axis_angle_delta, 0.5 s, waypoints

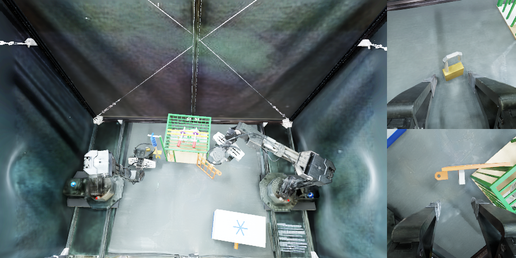R 115 -138 256, -21 21 -95, 69 72 1, 40. L 221 265 11, 86 -12 -49, -14 -99 -1, 44. Camera -216 10 1234, 44 -1 -90, 1 -100 2

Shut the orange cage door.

right position: -0.3 2.3 -3.4; rotation: 0.22 0.57 0.79 1.3; gripper: 4.0
left gripper: 4.4
